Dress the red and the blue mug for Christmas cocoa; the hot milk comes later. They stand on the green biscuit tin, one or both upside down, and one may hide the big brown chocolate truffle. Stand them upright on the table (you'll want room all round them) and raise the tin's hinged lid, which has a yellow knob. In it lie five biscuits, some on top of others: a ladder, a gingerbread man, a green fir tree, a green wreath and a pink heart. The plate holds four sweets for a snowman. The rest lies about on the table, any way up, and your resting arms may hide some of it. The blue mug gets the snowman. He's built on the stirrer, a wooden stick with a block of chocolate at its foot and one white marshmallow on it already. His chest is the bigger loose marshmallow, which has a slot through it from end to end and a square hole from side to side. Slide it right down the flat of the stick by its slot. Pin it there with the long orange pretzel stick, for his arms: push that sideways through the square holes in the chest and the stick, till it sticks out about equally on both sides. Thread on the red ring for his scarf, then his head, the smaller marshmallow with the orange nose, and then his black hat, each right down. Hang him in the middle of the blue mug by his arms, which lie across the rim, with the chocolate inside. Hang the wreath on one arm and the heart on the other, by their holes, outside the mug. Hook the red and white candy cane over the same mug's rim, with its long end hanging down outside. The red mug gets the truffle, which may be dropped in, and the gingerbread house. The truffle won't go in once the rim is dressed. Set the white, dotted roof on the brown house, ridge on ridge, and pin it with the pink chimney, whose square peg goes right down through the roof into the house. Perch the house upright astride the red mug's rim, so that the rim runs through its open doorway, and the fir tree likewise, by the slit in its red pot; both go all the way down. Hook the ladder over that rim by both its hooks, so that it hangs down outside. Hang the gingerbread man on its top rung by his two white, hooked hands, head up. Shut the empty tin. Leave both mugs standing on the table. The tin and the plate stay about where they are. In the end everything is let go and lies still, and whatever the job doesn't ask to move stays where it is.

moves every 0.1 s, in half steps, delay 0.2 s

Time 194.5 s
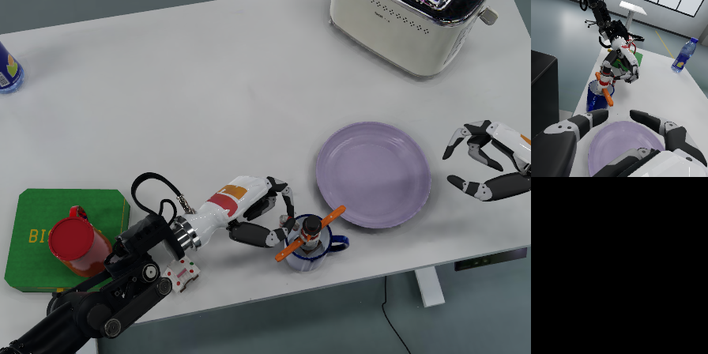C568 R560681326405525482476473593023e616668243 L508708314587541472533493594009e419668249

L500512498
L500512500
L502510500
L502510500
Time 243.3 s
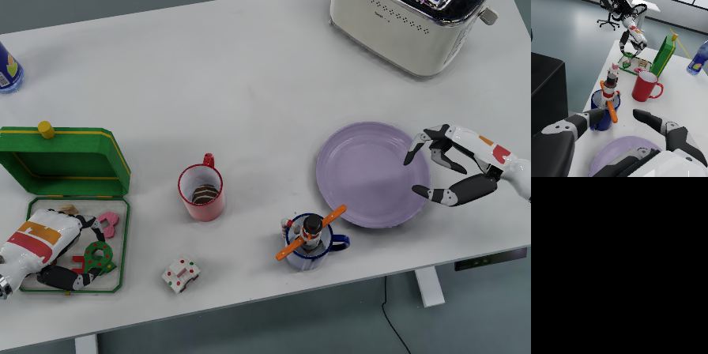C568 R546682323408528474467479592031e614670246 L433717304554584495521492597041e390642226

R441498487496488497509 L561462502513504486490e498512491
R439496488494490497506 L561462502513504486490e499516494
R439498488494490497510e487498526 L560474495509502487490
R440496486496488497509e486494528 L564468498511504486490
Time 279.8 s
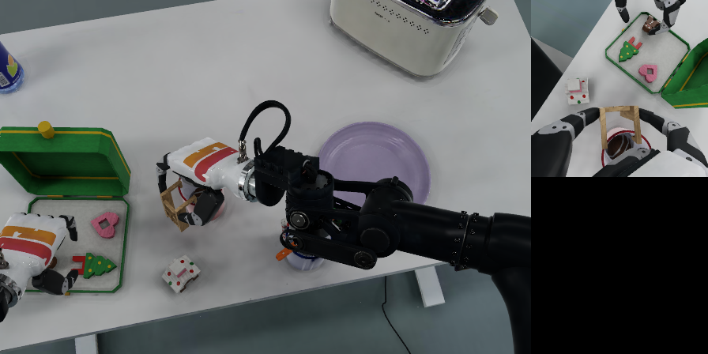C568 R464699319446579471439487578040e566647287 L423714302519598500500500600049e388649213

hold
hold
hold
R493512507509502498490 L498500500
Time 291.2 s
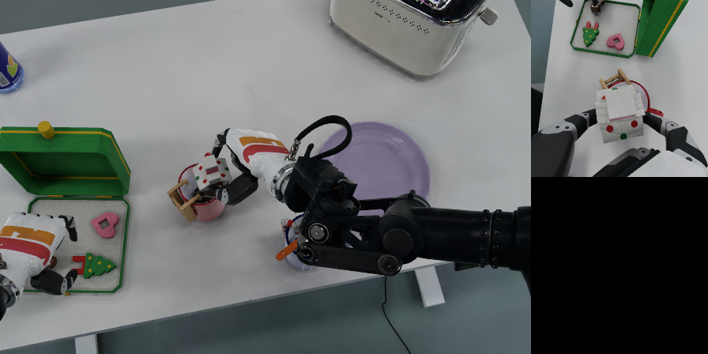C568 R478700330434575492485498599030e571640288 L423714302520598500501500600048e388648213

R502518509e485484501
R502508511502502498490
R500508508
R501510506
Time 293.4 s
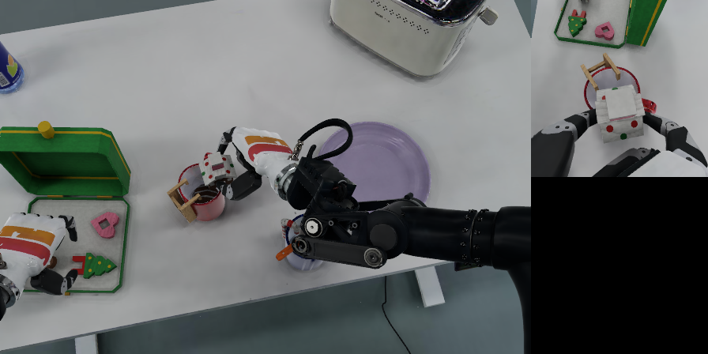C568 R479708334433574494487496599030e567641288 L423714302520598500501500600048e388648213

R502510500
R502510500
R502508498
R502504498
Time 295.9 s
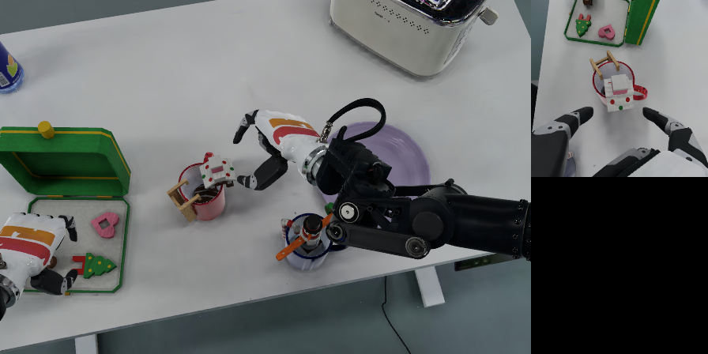C568 R489696335433574494487496599053e578632287 L423714302520598500501500600048e388648213

R544492496
R544496496
R557496491
R575496492
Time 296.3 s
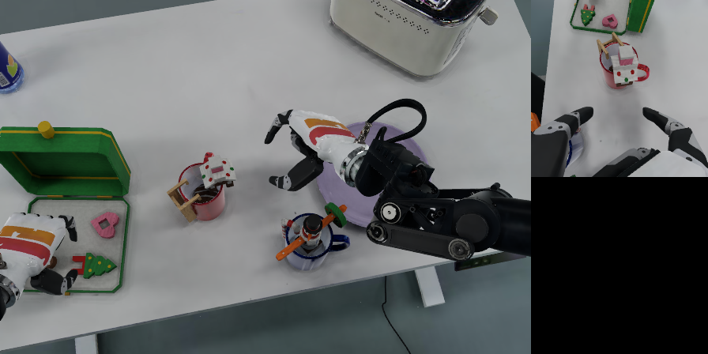C568 R501694334433574494487496599053e587628283 L423714302520598500501500600048e388648213

R546496495
R546496495
R557496491
R574498494
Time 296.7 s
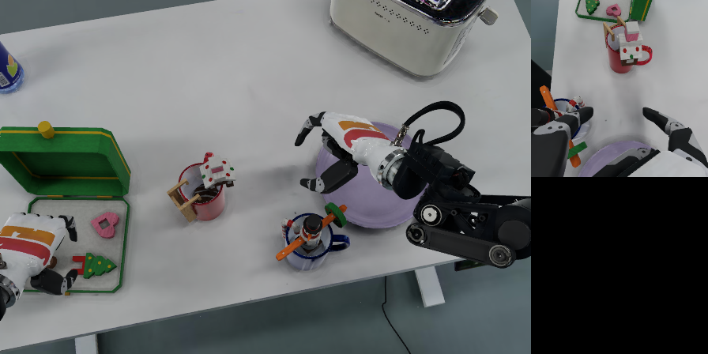C568 R512694333433574494487496599053e596626279 L423714302520598500501500600048e388648213

R546498495
R546498495
R555496490
R574496494
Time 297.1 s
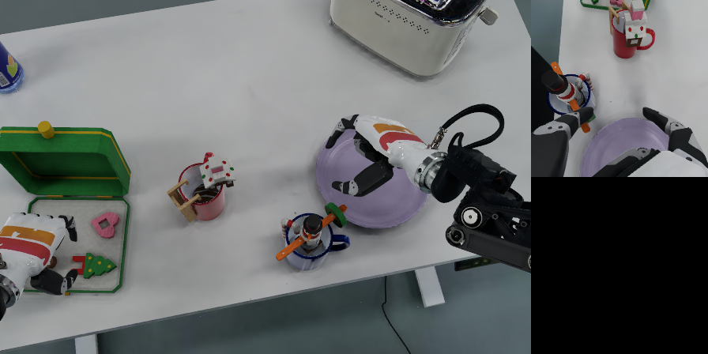C568 R523693332433574494487496599053e604624273 L423714302520598500501500600048e388648213

R546496495
R546496495
R555496490
R574498494
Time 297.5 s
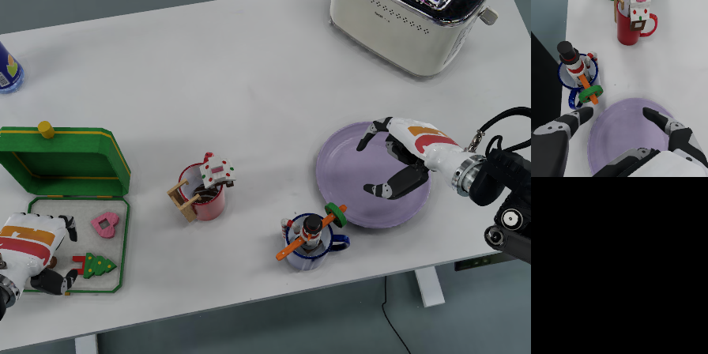C568 R535693331433574494487496599053e611623266 L423714302520598500501500600048e388648213

R547498499
R547496499 L516520503
R556494493 L529540506
R572496496 L540548504
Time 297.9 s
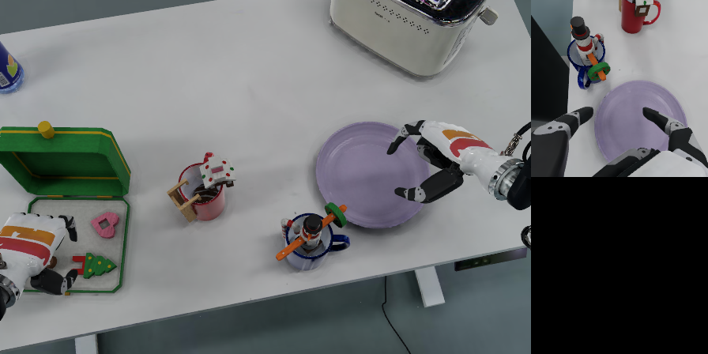C568 R546692329433574494486496599053e616622259 L423714302520598500501500600048e388649213

R547498497 L530532502
R537498499 L518526501
R533496496 L508524502
R537498499 L506524499
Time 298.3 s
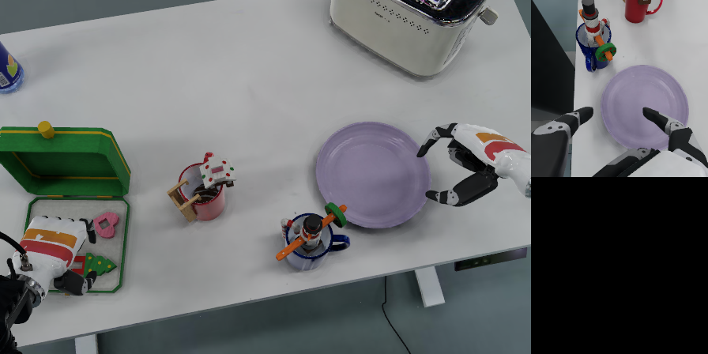C568 R557692328433574494486496599053e619621254 L429721303520598500501500600048e390654216

R529498498 L506518499
R523498498 L506516499
R516498499 L504512499
R512498500 L502510498
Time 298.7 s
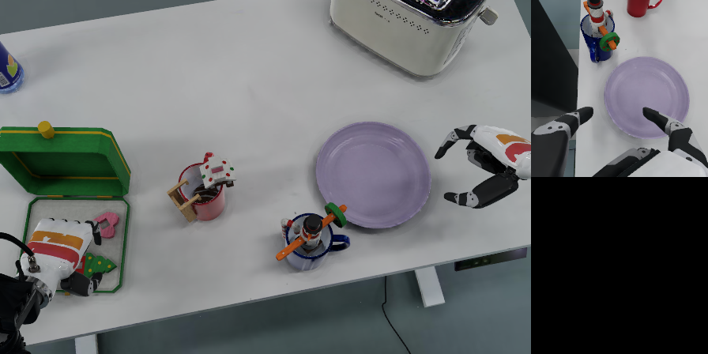C568 R563692328433574494487496599054e620621251 L430725303520598500501500600048e391657217

R511498498 L502510498
R511498498 L502510498
R510498500 L502510498
R510498500 L502510498
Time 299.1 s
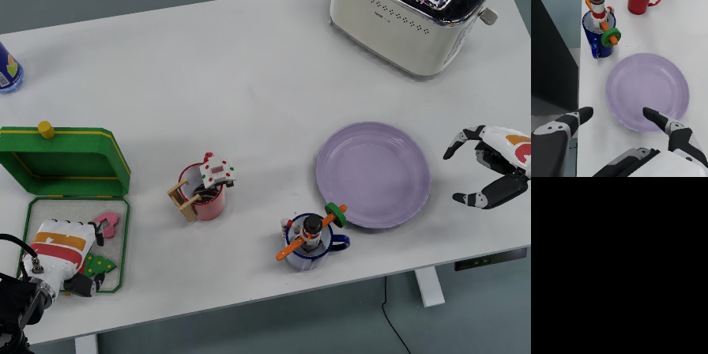C568 R566692327433574494487496599054e621621249 L430726303520598500501500600048e391658217

R508498500 L502508498
L502504498
hold
hold
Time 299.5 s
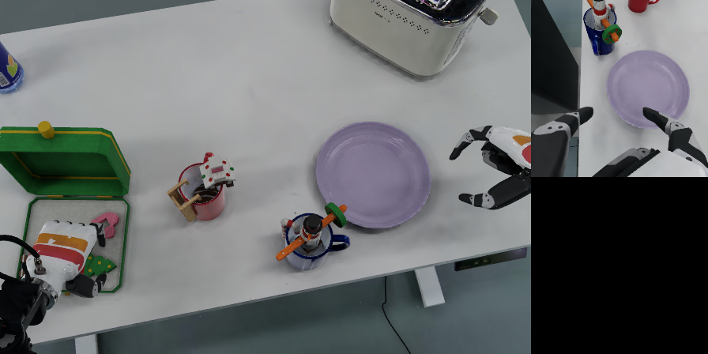C568 R568692327433574494487496599054e621621249 L431727303520598500501500600048e391658218

hold
L502514498500500500494
L502524498500500502494
L504526499
L504520499
L502514498
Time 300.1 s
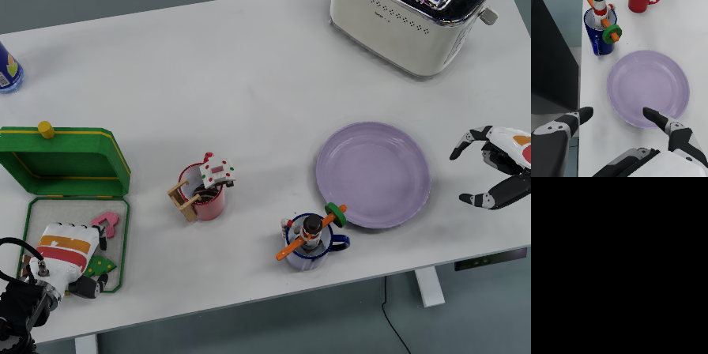C568 R568692327433574494487496599054e621621249 L431730303519598500501500600043e392660218

L502512498498498500490
L502512500500500500490
L502512498
L502512498
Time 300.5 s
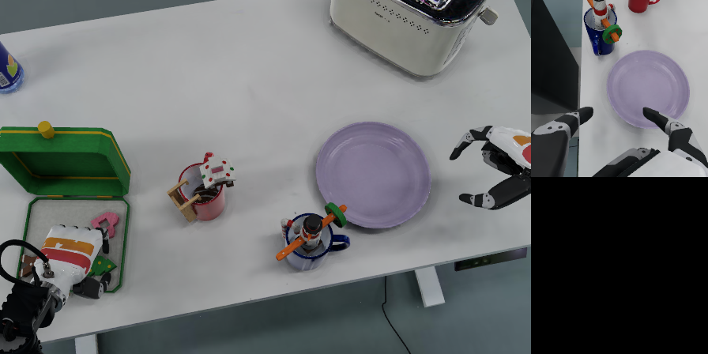C568 R568692327433574494487496599054e621621249 L431733303519598500500500600035e393661218

L502508498498500498492
L502506500498500498492
L500506498500500500473
L500506498500500500477
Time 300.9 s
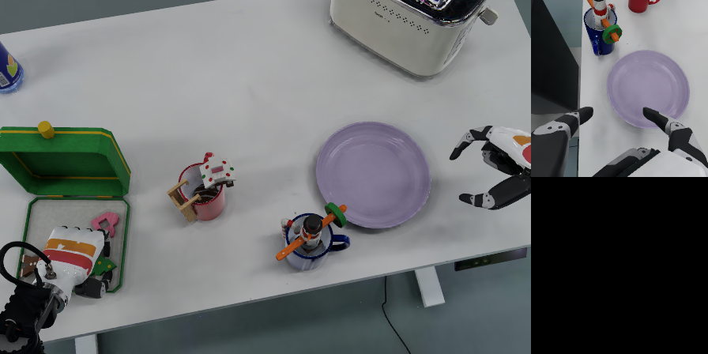C568 R568692327433574494487496599054e621621249 L431734303520598500501500600027e393662219

L500504498498500500484
L500504498498500500484
L500504498498500500484
L500504498
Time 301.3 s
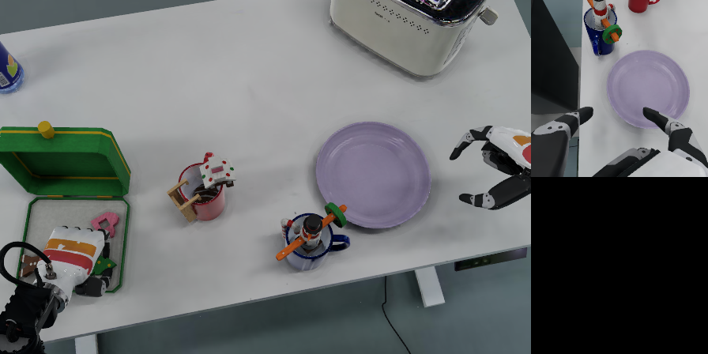C568 R568692327433574494487496599054e621621249 L432735303520598500501499600020e393662219

L500504498
L501504496
L501504496
L501504496
L501504496
L501504496
L501504496
L501504496
L501504496
L500504498
L500504498
L501478496
L501452496
L506424511506496491490
L510412522510494482490
L518426524512494472490
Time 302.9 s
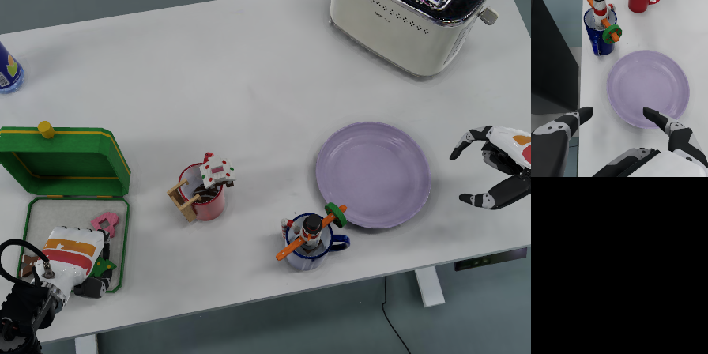C568 R568691327433574494487496599054e621621249 L433729303522598499500501600020e392660218

L523440527513492466490
L526454525511492463490
L526458525511492465490
L528462526511490465490
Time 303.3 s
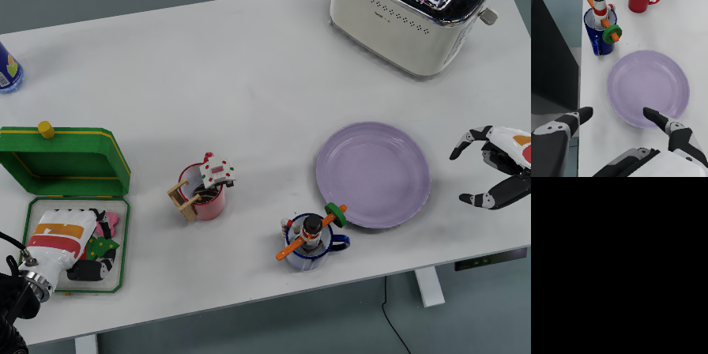C568 R568691327433574494487496599054e621621249 L437716307542590507494495600020e391658216

L530462526513490464490e512532492
L530466524514492462490e514538492
L531474520510492461490
L530474524509492463490
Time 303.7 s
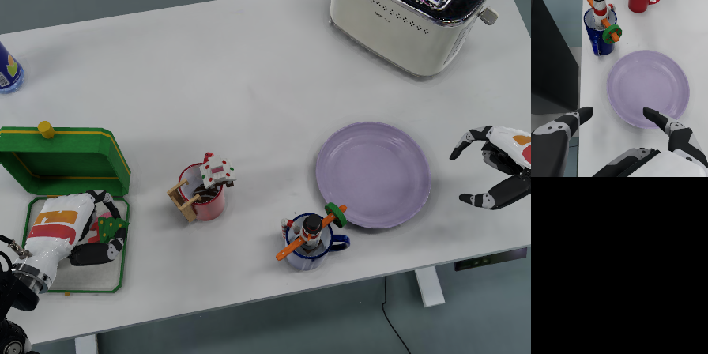C568 R568691327433574494487496599054e621621249 L443707313563575518486489598020e392662215

L531470527511492463490
L532470525512490462490
L532472525512490462490
L532476525512492462490
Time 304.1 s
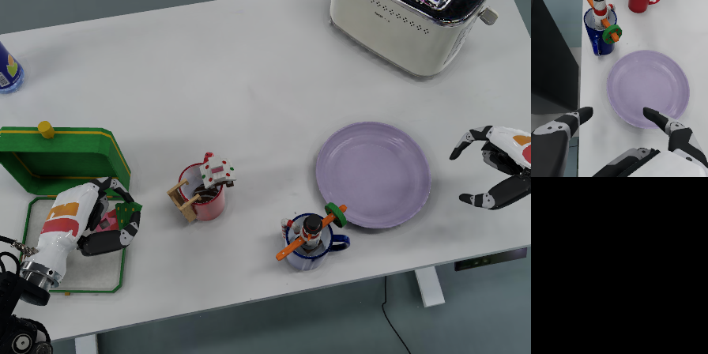C568 R568691327433574494487496599054e621621249 L449702317580554526477487596020e396669215

L531476527512492462490
L531476527511490463490
L533478527511490463490
L534480525512492462490
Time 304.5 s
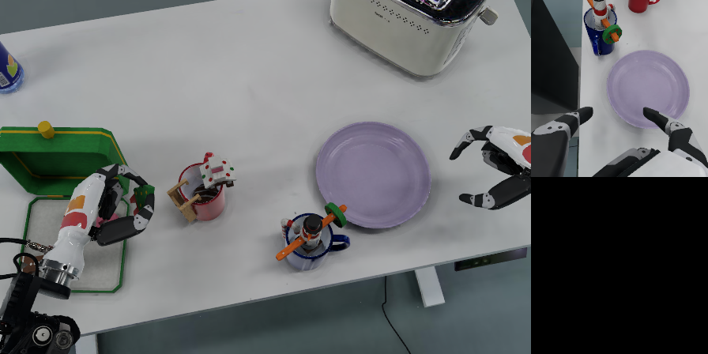C568 R568691327433574494487496599054e621621249 L455697322589529535467487594020e403678217

L534484525512492462490
L533488527512490462490
L531490527509490463490e571542514
L521494516507494477490
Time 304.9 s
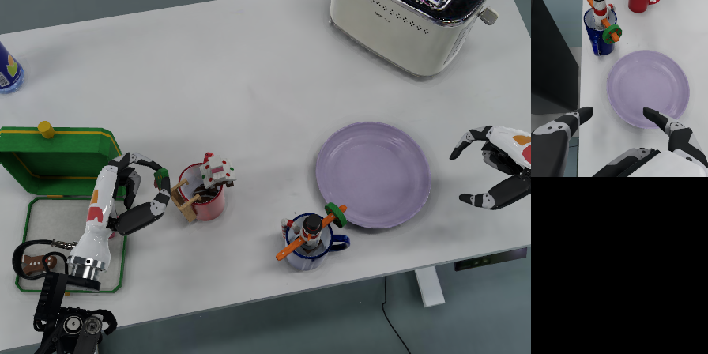C568 R568691327433574494487496599054e621621249 L461693327591502542459490591020e412686219

L518498514503498486490
L509498518502498490490
L506494520503498493490
L505494517503498494490
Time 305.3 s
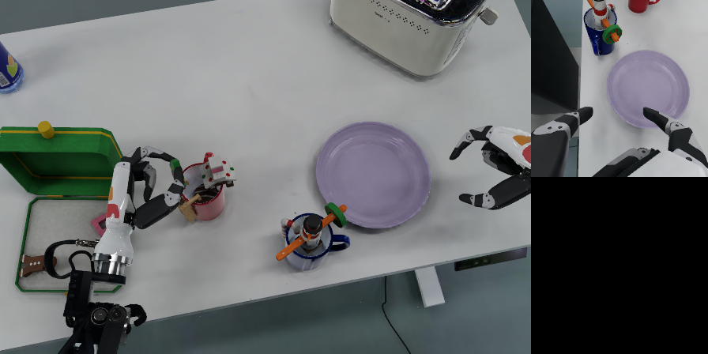C568 R568691327433574494487496599054e621621249 L465693331589487545454494589020e421691221

L503494515
L503496515503498496490
L501494515
L502496513503498496490e502494519
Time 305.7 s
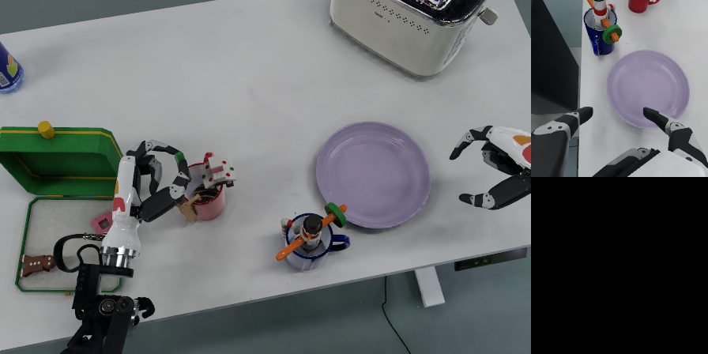C568 R568691327433574494487496599054e621621249 L466693333588483545454495588020e424692224

L500494510e497492516
L497494507
L495492503
L498496502
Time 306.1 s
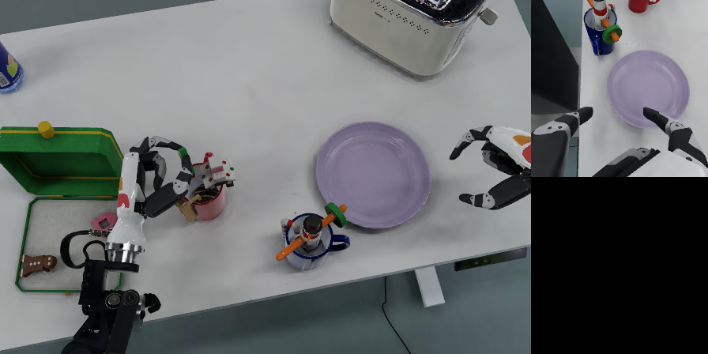C568 R568691327433574494487496599054e621621249 L467693335587481545453495588020e425691227

L498496502
hold
hold
hold
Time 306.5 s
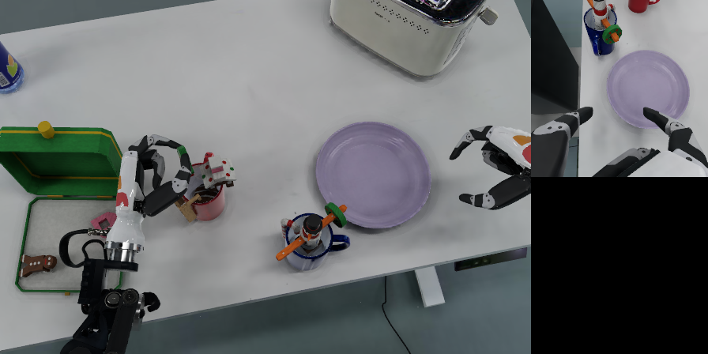C568 R568691327433574494487496599054e621621249 L467693335587481546453495588020e426691227

hold
L500514510502500498490
L500526518
L503520515
L504516511502498498490
L502520509
L503518507
